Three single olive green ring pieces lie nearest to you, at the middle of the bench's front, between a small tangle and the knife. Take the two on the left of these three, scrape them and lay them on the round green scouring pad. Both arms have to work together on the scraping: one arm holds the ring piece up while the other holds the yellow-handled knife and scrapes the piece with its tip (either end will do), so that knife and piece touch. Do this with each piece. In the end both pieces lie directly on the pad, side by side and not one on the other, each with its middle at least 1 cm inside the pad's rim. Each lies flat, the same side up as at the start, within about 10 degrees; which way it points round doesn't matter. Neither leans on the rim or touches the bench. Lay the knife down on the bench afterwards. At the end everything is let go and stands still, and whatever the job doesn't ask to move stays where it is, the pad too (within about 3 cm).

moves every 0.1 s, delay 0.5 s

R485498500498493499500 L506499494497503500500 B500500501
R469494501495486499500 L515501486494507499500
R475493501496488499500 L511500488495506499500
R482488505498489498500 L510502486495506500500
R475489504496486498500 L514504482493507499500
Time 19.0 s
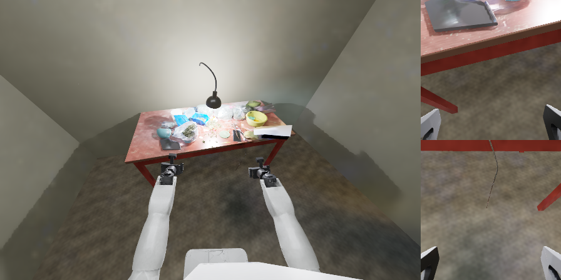C547 R586686359506564577599486504090e582652210 L440678364489560580599515502089e452652211 E500547

R478492503497488499500 L512505485494506499500
R480490504498489498500 L511502487495506499500
R474491503496486498500 L515501484493507499500
R478494501496488499500 L512501487495506499500
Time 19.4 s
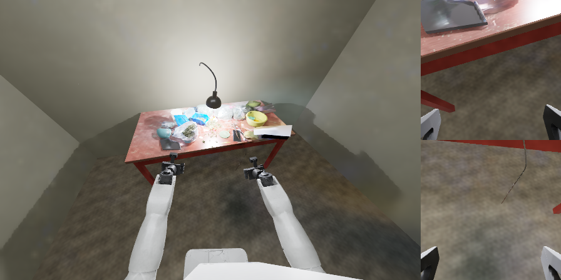C547 R576686358494568573597486521090e587651212 L443676361495564577599515495089e448652211 E500547

R481489506498489498500 L511501487495506500500
R475490504496486498500 L514503483493507499500
R479493502496488498500 L512504485494506499500
R481490506498490498500 L509502485494506500500e410469512
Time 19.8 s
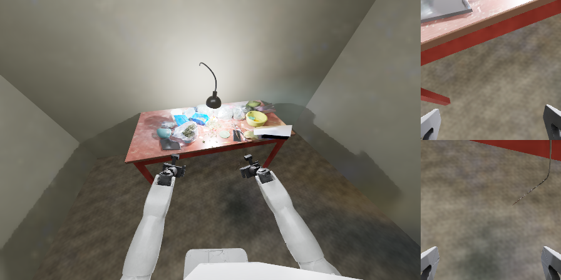C547 R563684358481574565590487541090e594649217 L448676356502570571598512485089e443651209 E500547

R475490505496487498500 L507500483492507502500e402460520
R479495501496489499500 L506500484492507502500e415462520
R481489506498489499500 L509498482491509501500e416457525
R477490505496486498500 L511499477490511501500e419453528
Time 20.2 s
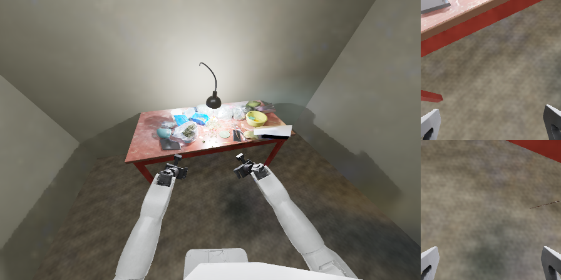C547 R551681358470577556581490557090e601647226 L454675352510573567597509476089e433649209 E500547

R480494503496489498500 L508501478490509501500e433457524
R484488509498491498500 L508501478490509501500e442460523
R481490506498489499500 L507499480491509501500e451463522
R477495501497488499500 L505498483493508501500e463468519
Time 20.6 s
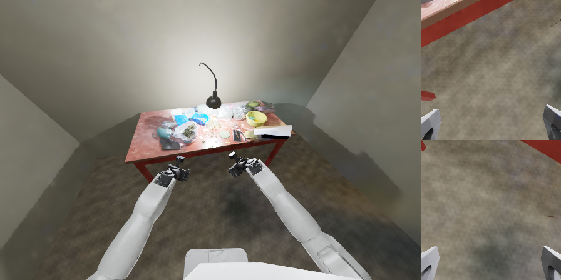C547 R542678359464580547572492569090e605643235 L457675349514577563595507470089e415641212 E500547

R490493505499494499500 L500497492497504502500e475477514
R494494505499496499500 L500498495498503501500
R493496503498495499500 L506500493497503500500
R491499500498494499500 L508502490496503499500
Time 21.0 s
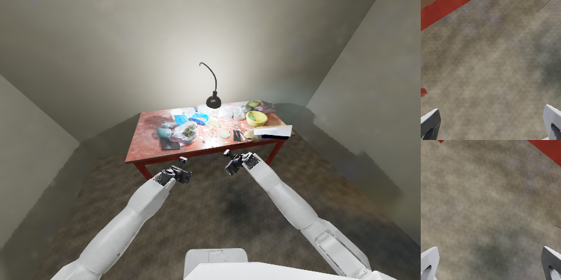C547 R531677358458584535558495582090e607639245 L462676343521583553592503460089e399631219 E500547

R492497502499495499500 L508504490497503499500e485484511
R494496503499496499500 L506505491497503500500e483480513
R494496503499496500500 L498498498
R494497502499496500500e496499506 L497494502500501501500
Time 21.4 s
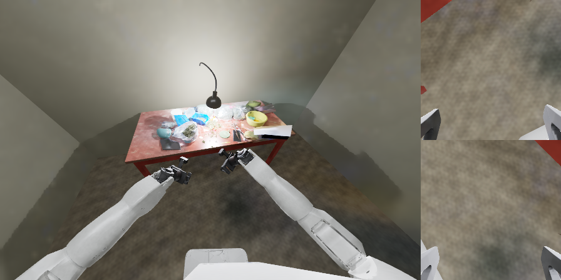C547 R526675359455585528550498586090e607636252 L462673342522584549590503456089e389623224 E500547

R494498501499497500500e495500505 L504501494498502499500e489486510
R493499500500498500500 L506504492497502499500e487482512
R494498500 L499503494
R497499500 L495495504
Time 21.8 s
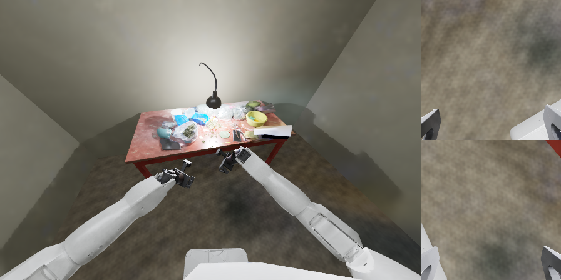C547 R523674359454586524545499589090e607634256 L464674339523586546588501453089e386619228 E500547

hold
L502505495
L502505494
L502504495
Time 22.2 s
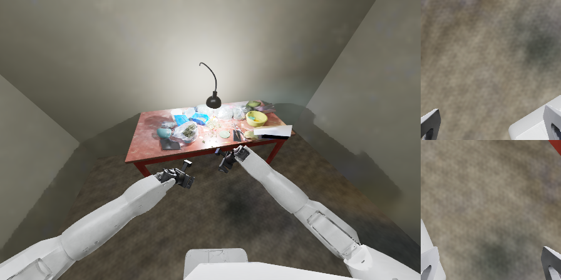C547 R522674359455586522543499590090e606634258 L466674337525587543587499451089e383615231 E500547

L501503497
L501501499
hold
B505498500
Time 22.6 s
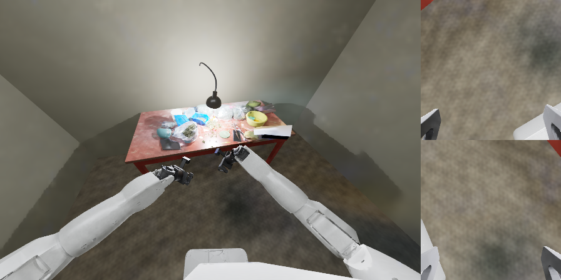C547 R522674359455586522542499591090e606634258 L465673339525586544587500451089e382614232 E500547

B509497500
B514495500
B517494500
B519493500
B519493500
B519493500
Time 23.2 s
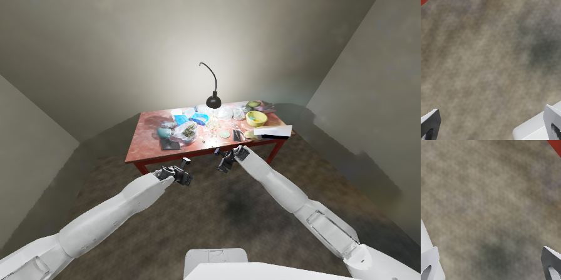C547 R522674360455586522542499591090e607634259 L465673339525586544587500451089e383614233 E500547

B519493500
B519493500
B519493500
B519493500
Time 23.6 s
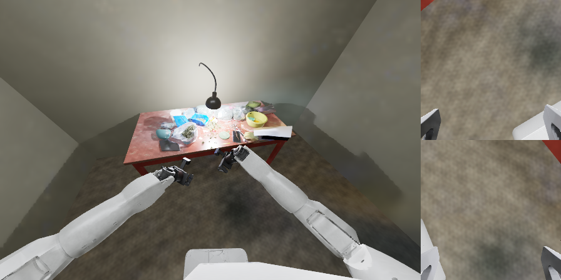C546 R522675363454586522541499591090e608634263 L466674342524586544588500452089e385614233 E500547

B519493500
B519493500
B519493500
B519493500
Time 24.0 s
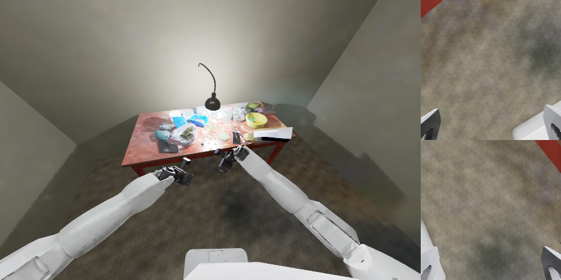C546 R519677363454586522541499591090e605637263 L463676342524586544588500452089e382617234 E500547

B518493500
B518493500
B518493500
B519493500
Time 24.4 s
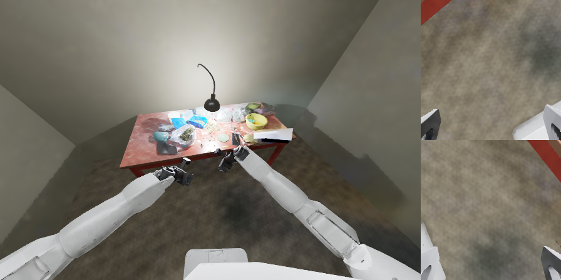C547 R520677358454586522542499591090e605637257 L464676337525586544587500451089e381617229 E500547

B519493500
B519493500
B519493500
B519493500
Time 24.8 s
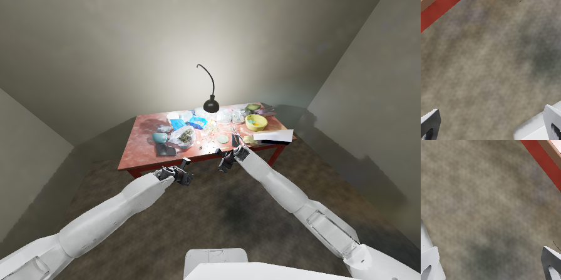C546 R518676362454586522541499591090e604635262 L462675341524586544588500452089e380615233 E500547

B519493500
B519493500
B519493500
B519493500
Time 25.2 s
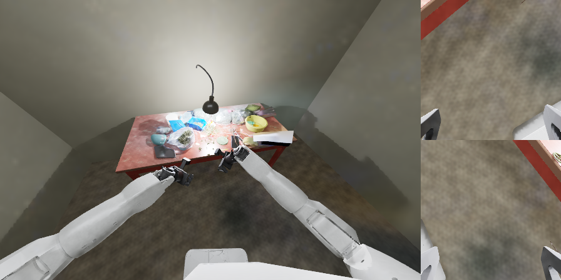C546 R520677361454586522541499591090e606636261 L463676340524586544588500452089e382616232 E500547

B519493500
B519493500
B519494500
B519494500
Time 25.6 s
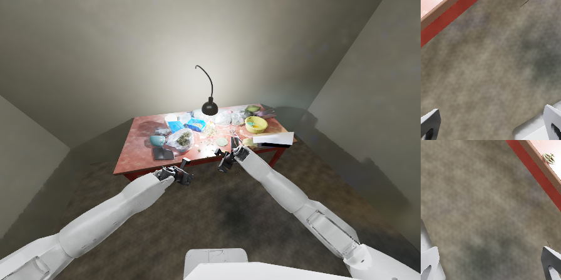C546 R516676366454586522541499591090e602636266 L460675345524586544588500452089e378616237 E500547

B519493500
B519493500
B519493500
B519493500
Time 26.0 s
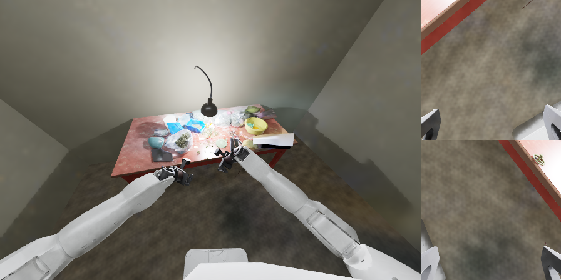C546 R522676359454586522541499591090e608635259 L466675338525586544588500452089e384615231 E500547

B518493500
B518493500
B518493500
B519493500
